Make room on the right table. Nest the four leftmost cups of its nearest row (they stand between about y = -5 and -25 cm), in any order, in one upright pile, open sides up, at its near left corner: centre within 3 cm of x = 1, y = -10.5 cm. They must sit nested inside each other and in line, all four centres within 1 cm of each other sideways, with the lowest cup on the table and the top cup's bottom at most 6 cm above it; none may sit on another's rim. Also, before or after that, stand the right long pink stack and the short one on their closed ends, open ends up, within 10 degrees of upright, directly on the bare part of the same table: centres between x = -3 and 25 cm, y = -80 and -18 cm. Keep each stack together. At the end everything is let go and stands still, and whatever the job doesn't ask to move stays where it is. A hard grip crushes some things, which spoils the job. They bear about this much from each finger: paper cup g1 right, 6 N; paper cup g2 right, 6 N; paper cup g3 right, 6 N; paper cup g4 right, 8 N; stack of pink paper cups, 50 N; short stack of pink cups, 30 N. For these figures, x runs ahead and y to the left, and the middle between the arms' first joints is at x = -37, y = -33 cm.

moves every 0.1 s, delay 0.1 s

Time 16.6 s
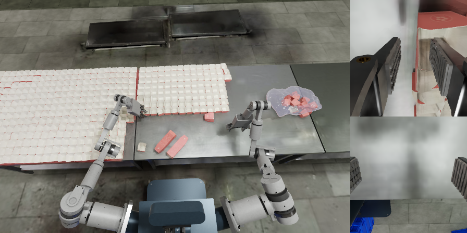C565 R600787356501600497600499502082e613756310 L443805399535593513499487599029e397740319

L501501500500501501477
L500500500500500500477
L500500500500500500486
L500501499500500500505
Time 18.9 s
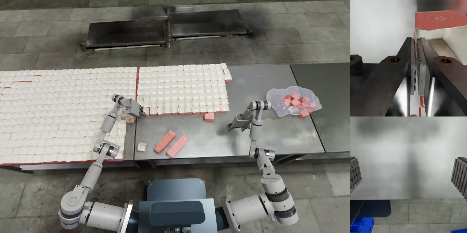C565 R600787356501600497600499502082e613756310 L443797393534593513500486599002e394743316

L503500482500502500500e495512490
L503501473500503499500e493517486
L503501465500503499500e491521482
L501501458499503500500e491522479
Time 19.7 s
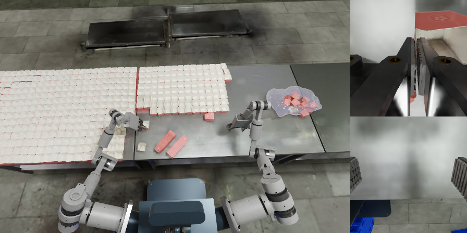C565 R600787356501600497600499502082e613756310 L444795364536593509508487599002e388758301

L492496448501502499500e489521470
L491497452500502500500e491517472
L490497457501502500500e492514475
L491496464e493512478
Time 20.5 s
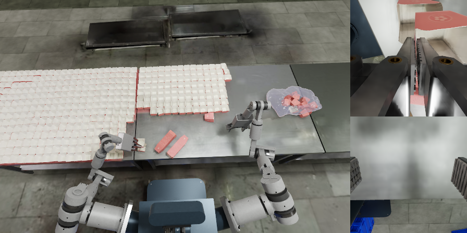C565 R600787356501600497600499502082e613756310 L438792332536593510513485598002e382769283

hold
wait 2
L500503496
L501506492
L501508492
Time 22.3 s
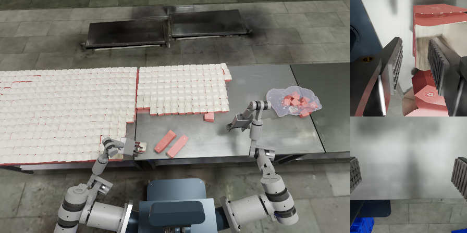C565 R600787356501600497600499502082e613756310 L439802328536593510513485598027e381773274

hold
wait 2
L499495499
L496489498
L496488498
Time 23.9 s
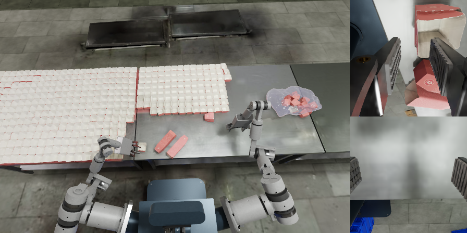C565 R600787356501600497600499502082e613756310 L437794327536593509514485598029e380770279

L508502519500499499500e505496511
L512503527499498499500e507493517
L514504534e510490523
L516503542499498500500e513488527
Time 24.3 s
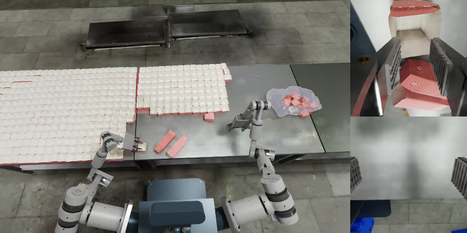C565 R600787356501600497600499502082e613756310 L440795336537593509512486598029e382768284

L517502546499497499500e515485529
L518502549499497499500e516482530
L517502551e517480531
L515500552500497500500e517477531
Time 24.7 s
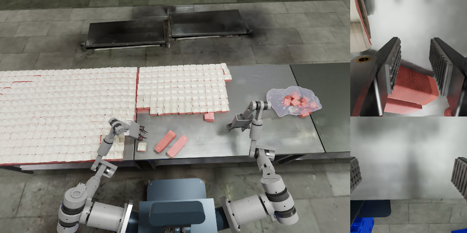C565 R600787356501600497600499502082e613756310 L447797357537592509508488599029e388761297

L514499550500496500500e517476529
L512498548500497501500e518475528
L510498545500496501500e518474526
L508497540501496501500e516476522
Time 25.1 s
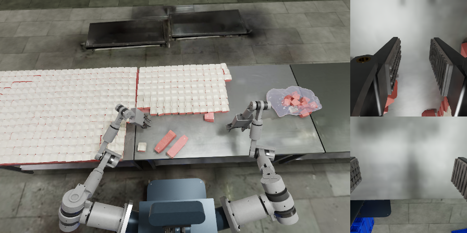C565 R600787356501600497600499502082e613756310 L452798378536593510502488599029e395751309

L505496535501497501500e514477519
L504496530e512479516
L503497524500498500500e510482513
L502497517e507487509
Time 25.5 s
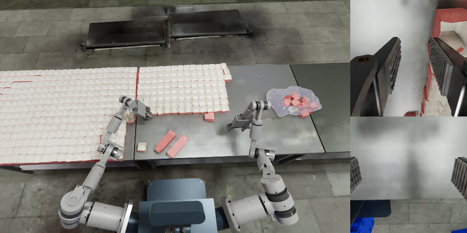C565 R600787356501600497600499502082e613756310 L453797393535593513499487599029e400742317

L501498509501499501500e504493505
L500498503e501498501
hold
hold
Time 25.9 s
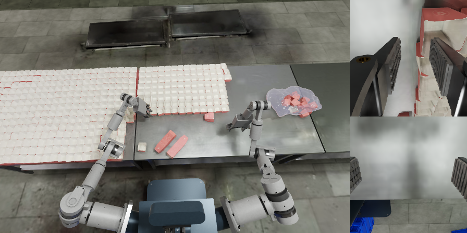C565 R600787356501600497600499502082e613756310 L454796396534593514497486599029e402739319

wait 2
L502506502
L504511504
L504511503499499500500
L504511503
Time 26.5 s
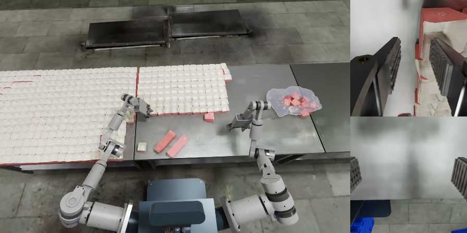C565 R600787356501600497600499502082e613756310 L455799397534593514497486599029e403739319

L504511504
L504512503
L502507502
L502506502
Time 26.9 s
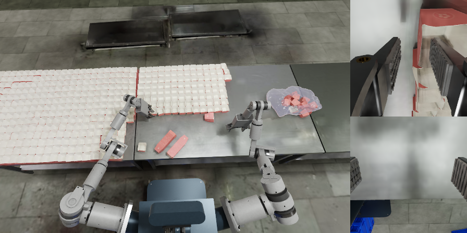C565 R600787356501600497600499502082e613756310 L456804399534593514496487599029e405739319

L503508503
L503507501
L501503500500500500477
L500500500501500500477
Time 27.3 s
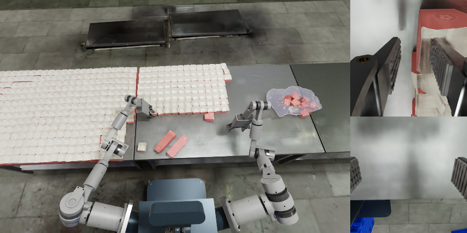C565 R600787356501600497600499502082e613756310 L457806400534593514496487599025e406738319

L500500500501500500487
L500500500500500500505
L500500500499500500505
L500500501500500500505
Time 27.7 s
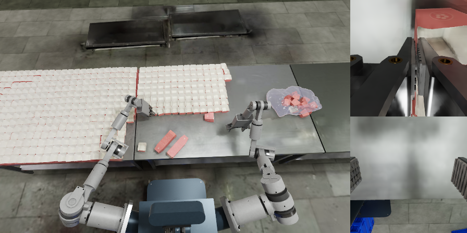C565 R600787356501600497600499502082e613756310 L457806400534593514496486599002e406739319

L499496499500500500505
L499492496
L500490496
L499490496e490500501
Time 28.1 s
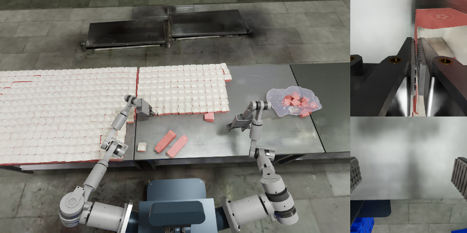C565 R600787356501600497600499502082e613756310 L457804399534593514496487599002e406739319

L499490497e490499501
L497491497
L498490497
L499490497
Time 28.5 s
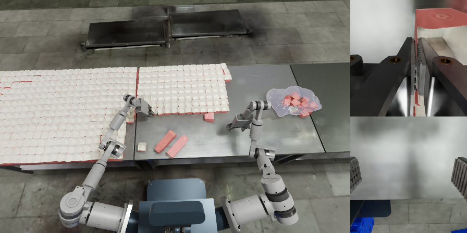C565 R600787356501600497600499502082e613756310 L457800397534593514496487599002e403739319

L500494499
hold
hold
hold
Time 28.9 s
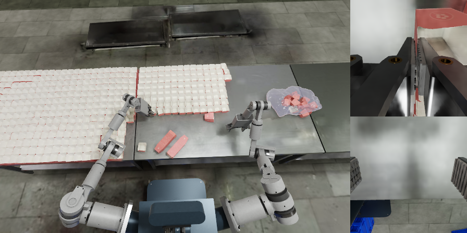C565 R600787356501600497600499502082e613756310 L457798396534593514497486599002e402739319

L500500498e498502499
L501499492500501499500e496506496
L501499483499502499500e494511493
L501498475499503499500e492515490
L500497469499504499500e490518487
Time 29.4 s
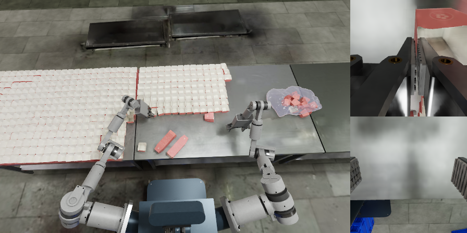C565 R600787356501600497600499502082e613756310 L457797391535593513499487599002e400742317

L498497463498504498500e489520484
L495496459499504498500e487522481
L492495455499504499500e486523478
L488495452499504500500e486523477
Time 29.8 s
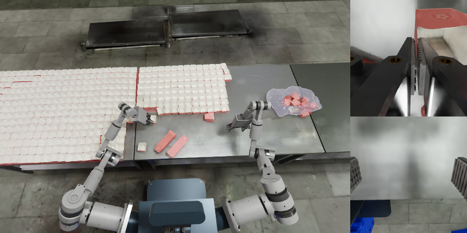C565 R600787356501600497600499502082e613756310 L456795374538592509504489599002e395751309

L485494451500504500500e485523475
L482494451501504500500e485522473
L480494453501503500500e486520473
L479494456501502500500e487518474
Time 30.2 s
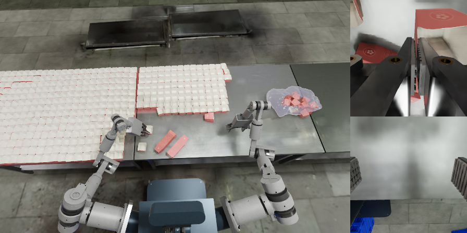C565 R600787356501600497600499502082e613756310 L450791353538592507510488599002e390760299

L479495459502501501500e488516475
L481496465e490512478
L484497471501501501500e492510482
L487499480e494507487
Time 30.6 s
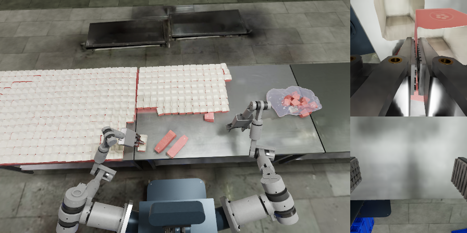C565 R600787356501600497600499502082e613756310 L442789336537593508512486598002e385766289

L493499488e496504492
L498500496e498502497
hold
hold
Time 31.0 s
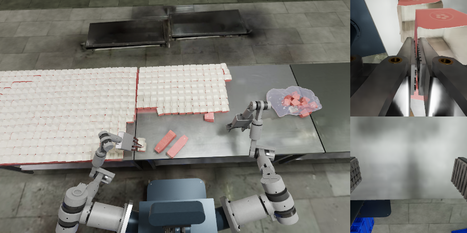C565 R600787356501600497600499502082e613756310 L439788332536593509512486598002e384768286

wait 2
L500503496501500500500
L501507492
L502509492
L502509493500501501500
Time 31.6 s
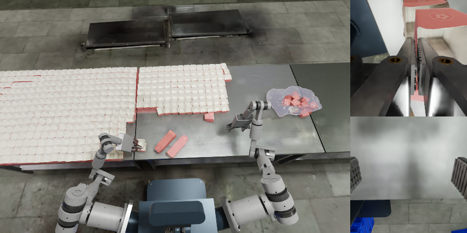C565 R600787356501600497600499502082e613756310 L440790330536593509512485598002e384769283

L501510496
L500510498
L500510499
L500510499
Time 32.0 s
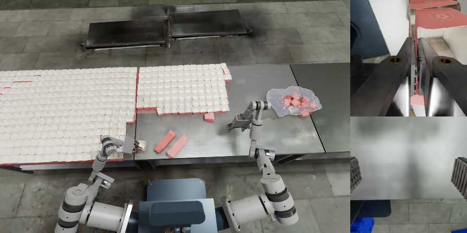C565 R600787356501600497600499502082e613756310 L440794328536593510513485598002e383771280

L500510499
L500510499
L500506499e493500496
L500502500500500500528e494499499
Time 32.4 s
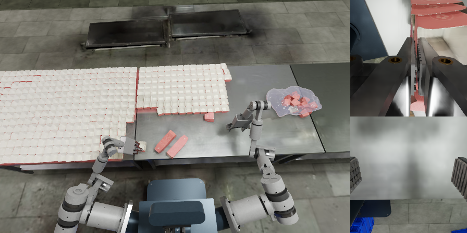C565 R600787356501600497600499502082e613756310 L440798328536593510513485598002e382772277

L499501500500500500528
L499500500500500500520
hold
hold
